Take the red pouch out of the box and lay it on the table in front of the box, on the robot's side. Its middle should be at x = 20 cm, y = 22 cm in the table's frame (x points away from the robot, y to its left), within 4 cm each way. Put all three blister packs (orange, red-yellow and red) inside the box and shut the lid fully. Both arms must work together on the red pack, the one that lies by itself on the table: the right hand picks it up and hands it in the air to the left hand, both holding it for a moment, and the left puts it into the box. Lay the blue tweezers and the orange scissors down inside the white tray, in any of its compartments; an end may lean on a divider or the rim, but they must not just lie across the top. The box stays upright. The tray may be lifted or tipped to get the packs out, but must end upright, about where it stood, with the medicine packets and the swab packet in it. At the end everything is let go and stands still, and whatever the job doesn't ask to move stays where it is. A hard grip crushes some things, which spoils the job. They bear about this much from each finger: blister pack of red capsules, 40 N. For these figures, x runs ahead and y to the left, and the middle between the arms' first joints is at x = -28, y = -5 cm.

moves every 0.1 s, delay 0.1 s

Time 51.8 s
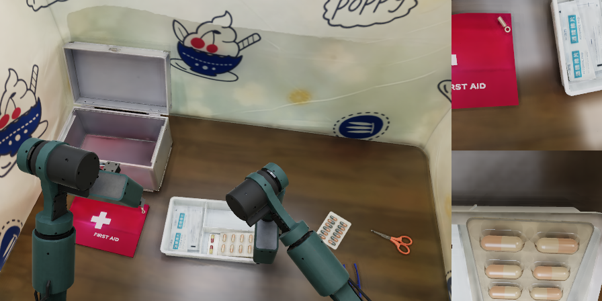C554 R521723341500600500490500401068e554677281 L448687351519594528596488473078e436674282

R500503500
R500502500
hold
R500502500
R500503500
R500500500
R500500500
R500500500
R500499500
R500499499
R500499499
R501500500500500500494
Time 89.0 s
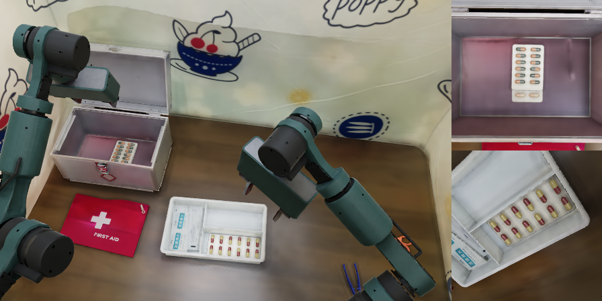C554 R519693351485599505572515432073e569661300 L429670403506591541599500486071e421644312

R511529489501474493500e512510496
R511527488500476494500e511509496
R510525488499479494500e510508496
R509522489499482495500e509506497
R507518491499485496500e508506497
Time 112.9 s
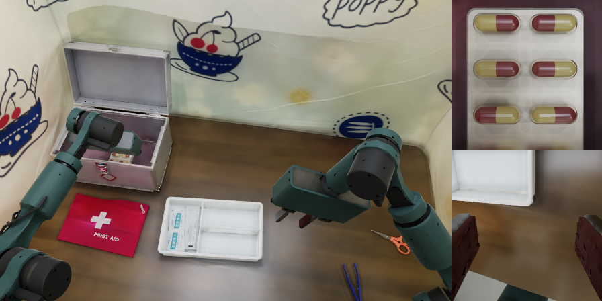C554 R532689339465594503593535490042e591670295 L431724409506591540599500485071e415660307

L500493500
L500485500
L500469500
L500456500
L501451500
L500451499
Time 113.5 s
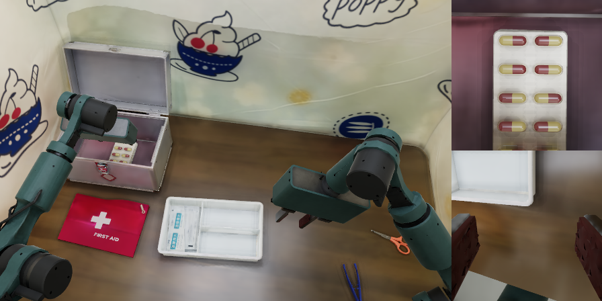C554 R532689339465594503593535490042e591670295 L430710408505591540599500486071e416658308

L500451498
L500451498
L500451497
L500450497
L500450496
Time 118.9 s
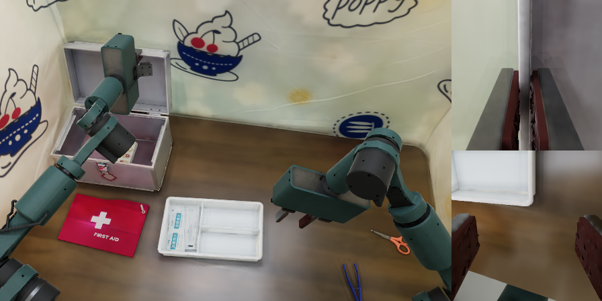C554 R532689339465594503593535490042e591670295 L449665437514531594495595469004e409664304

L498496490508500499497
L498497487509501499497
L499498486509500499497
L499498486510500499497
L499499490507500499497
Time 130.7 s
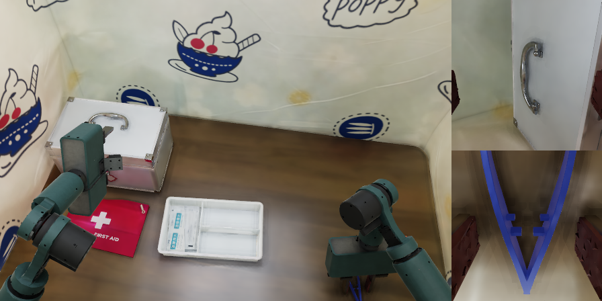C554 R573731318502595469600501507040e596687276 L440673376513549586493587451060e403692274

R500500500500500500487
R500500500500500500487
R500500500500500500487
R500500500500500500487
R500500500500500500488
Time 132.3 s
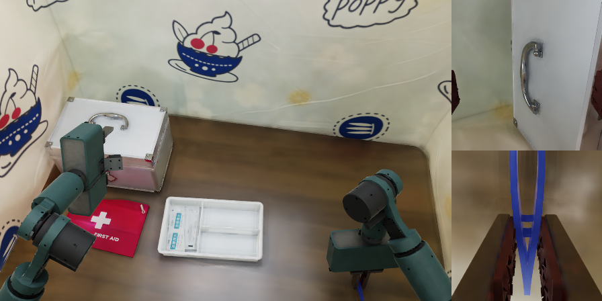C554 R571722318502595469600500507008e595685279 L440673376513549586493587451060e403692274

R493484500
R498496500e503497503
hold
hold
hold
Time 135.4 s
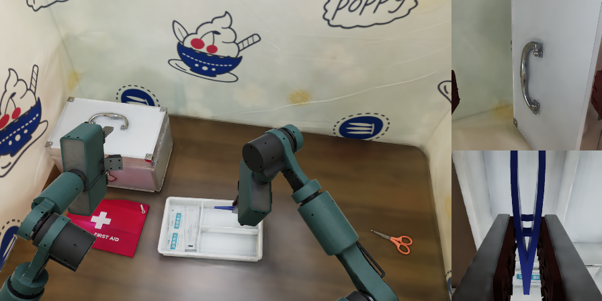C554 R506713359470595503493501400008e555666292 L440673376513549586493587451060e403692274

R497499500e498499500
R499500500
hold
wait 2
R500517501e500505496
R500547501e500512490
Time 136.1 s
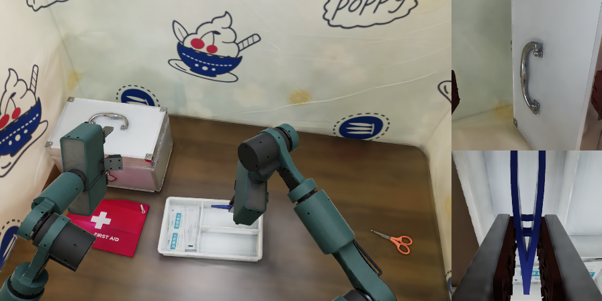C554 R504714360470595503491501400008e554665292 L440673376513549586493587451060e403692274

R501555498e500514489
R501529497e500508493
R500506499
hold
hold
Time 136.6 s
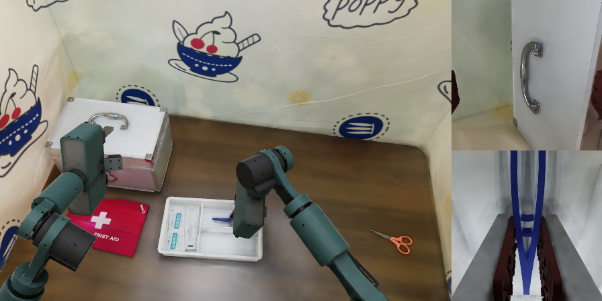C554 R505730359470595503491500400008e554668289 L440673376513549586493587451060e403692274

hold
R500500500500501500522
R500500500500501500522
R500500501500500500513
hold
hold
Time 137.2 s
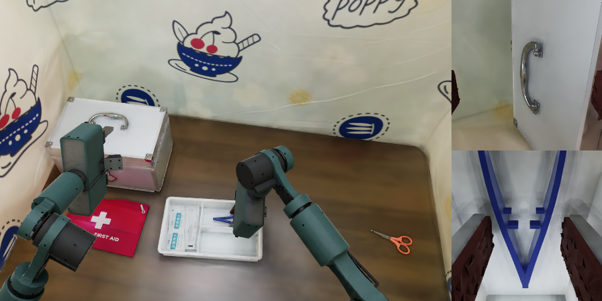C554 R505730359470595503490500400029e554668289 L440673376513549586493587451060e403692274

hold
R500492500
R501485500
R503471500
R505460500
R508455501
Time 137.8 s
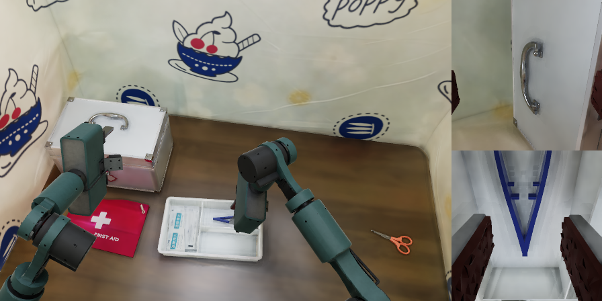C554 R505723359470595503490500400029e554668290 L440673376513549586493587451060e403692274

R510456500
R506475501
R502493501
hold
hold
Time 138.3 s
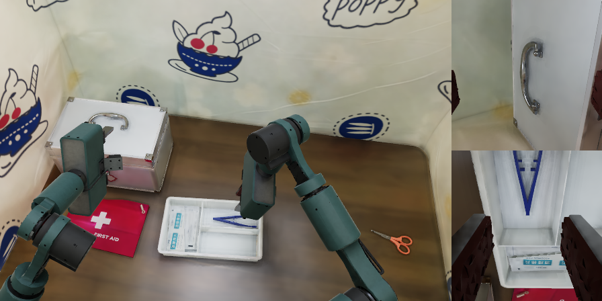C554 R508707359470595504491501400029e554664293 L440673376513549586493587451060e403692274

hold
R513502503500501499500e506504500
R549505508500505497500e520512501
R595509511499510493500e539520502
R632511506498514489500e554525500
R653508492497517487500e562526495
R656503476496518487500e565524490
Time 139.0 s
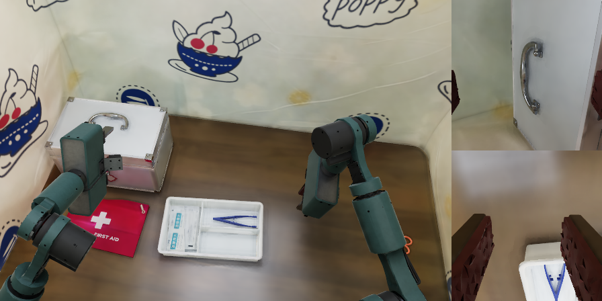C554 R544710362479598505478501402029e569672293 L440673376513549586493587451060e403692274

R640498464496517487500e560519486
R609494461496514489500e549513486
R565494472497509493500e530507490
R525497489499504497500e512503496
R505500498
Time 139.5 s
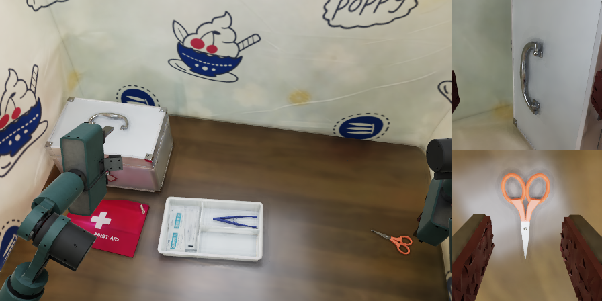C554 R607709344501600500453501412029e596681286 L440673376513549586493587451060e403692274

hold
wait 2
R494513504e499503496
R483544512500498500500e495511488
R475568513e492516481
R478558506e493513484
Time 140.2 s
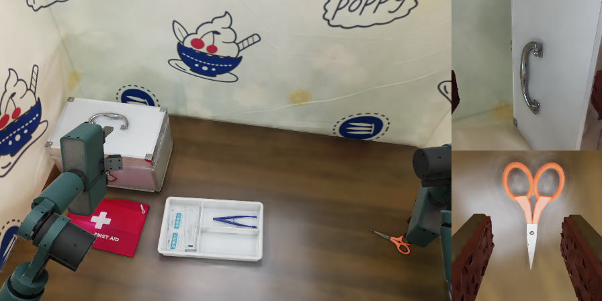C554 R603720347501600501454501411029e595683283 L440673376513549586493587451060e403692274

R490527501e497506492
R498505500
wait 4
R500501500
R500502500
R500502500
R500503500
R500503500
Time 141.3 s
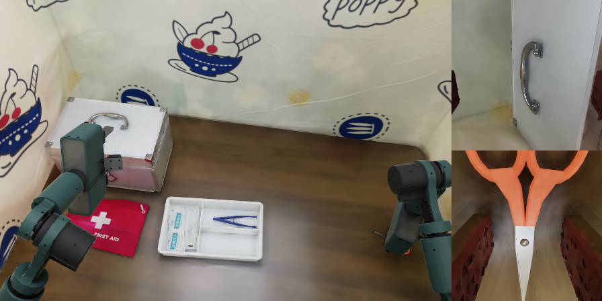C554 R598732348500600501455501411029e593686280 L440673376513549586493587451060e403692274

R500503500
R500502500
R500502500
R500500500
R500500500
R500500499
R500499500
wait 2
R500500500500500500493
R500500500500500500493
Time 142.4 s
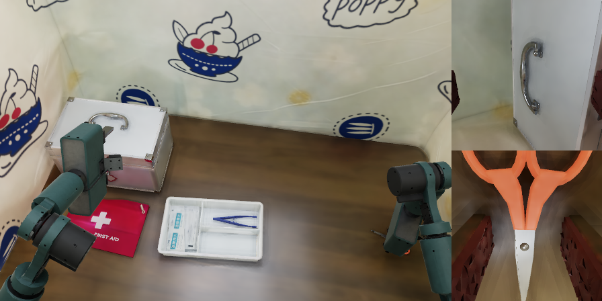C554 R598732348500600501455501411027e593686279 L440673376513549586493587451060e403692274

R500500500500500500487
R500499500500500500487
R500500500500500500489
R500500500500500500492
R500500500500500500492
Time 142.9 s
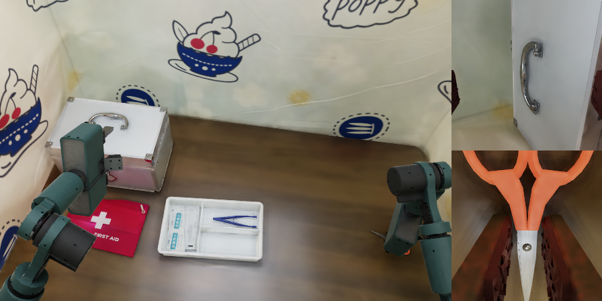C554 R598732348501600501455501411012e593686279 L440673376513549586493587451060e403692274

R500500500500500500495
R500500500500500500495
R499492500
R499485500
R497478500
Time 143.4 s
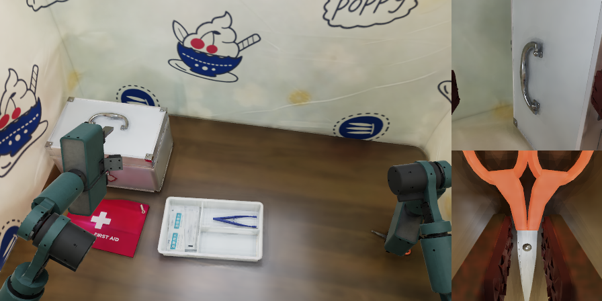C554 R598731348501600500455501411012e593686280 L440673376513549586493587451060e403692274

R495475500
R492473501
R490473501
R493484501
R498496500
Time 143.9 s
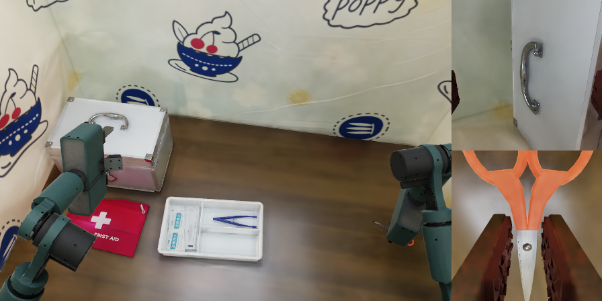C554 R595718348501600501454501411012e592683284 L440673376513549586493587451060e403692274

hold
hold
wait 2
R488500503500498500490e495498502
R454501510500493502490e483493507
R412501514499488503490e467487512
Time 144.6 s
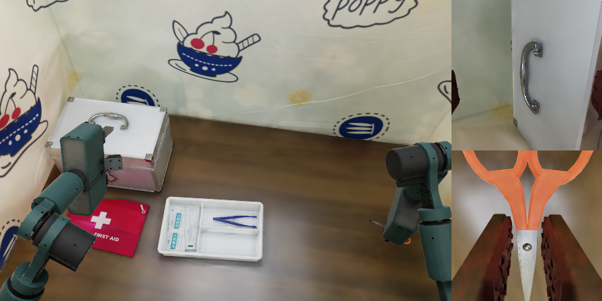C554 R590718349500600500457500410012e588681286 L440673376513549586493587451060e403692274

R380499511499484503490e452480515
R365496500500482502490e444475513
R365494486500483500490e441471508
R377493476500486499490e442469504
R400493472501489498490e450471499
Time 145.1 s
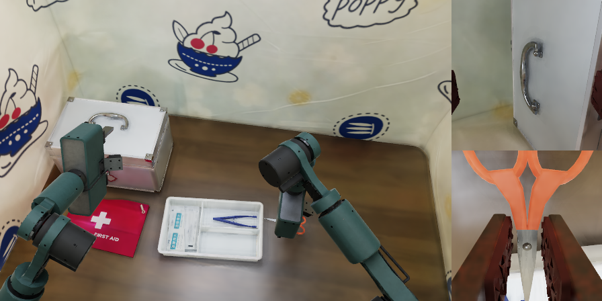C554 R533717352497600499480498402012e566671292 L440673376513549586493587451060e403692274

R428494474502493498490e462477496
R459496483502496498490e477486496
R485498494e491494498
R497499500
hold
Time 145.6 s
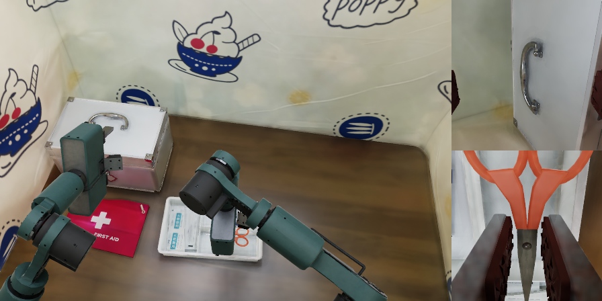C554 R500715343500600501492501400012e550661291 L440673376513549586493587451060e403692274

hold
hold
R499517500e503504498
R500548500500501501490e506511495
R503555499e506512494
R503529499e502505497
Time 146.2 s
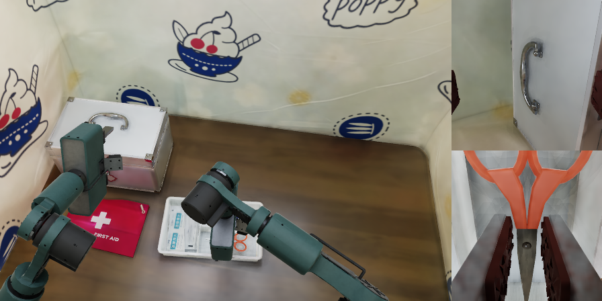C554 R500726343500600501491501400012e551663291 L440673376513549586493587451060e403692274

R500506500
hold
hold
hold
R500500500500500500514
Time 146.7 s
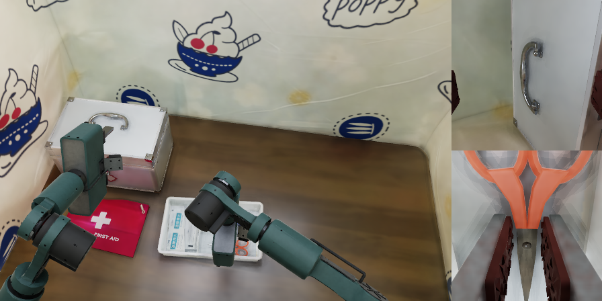C554 R501731343500600501490501400012e552665290 L440673376513549586493587451060e403692274

R500500500500500499512
R500500500500500500505
hold
hold
hold
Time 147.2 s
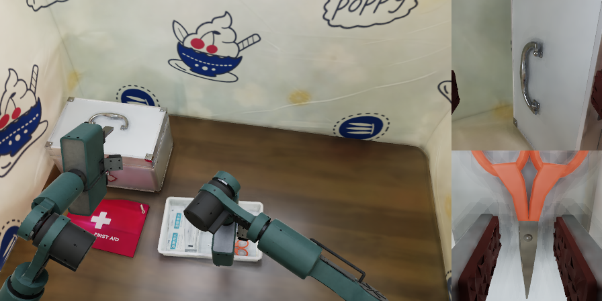C554 R500731343500600501490501400023e551664290 L440673376513549586493587451060e403692274

hold
R500493500
R501485500
R503471500
R505460500
R508456501
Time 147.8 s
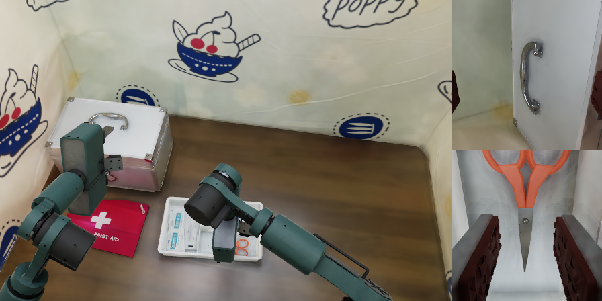C554 R501722343500600501491501400023e553663291 L440673376513549586493587451060e403692274

R511456501
R507474500
R502493500
hold
hold
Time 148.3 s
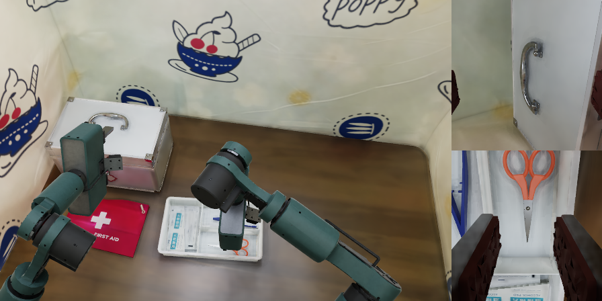C554 R504708343500600501491501400023e555660295 L440673376513549586493587451060e403692274

hold
hold
hold
hold
hold
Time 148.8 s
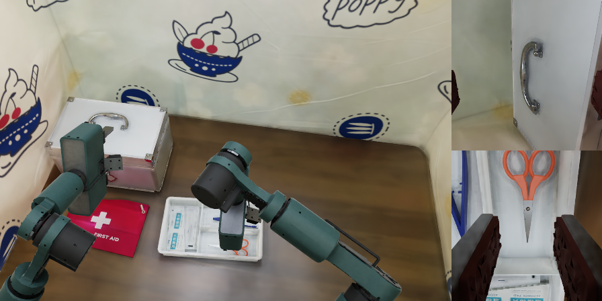C554 R504708343500600501491501400023e555660295 L440673376513549586493587451060e403692274

hold
hold
hold
hold
hold
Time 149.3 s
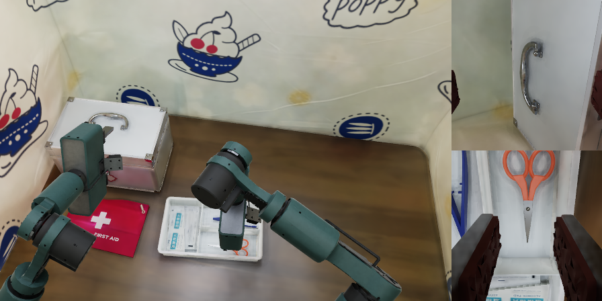C554 R504708343500600501491501400023e555660295 L440673376513549586493587451060e403692274

done
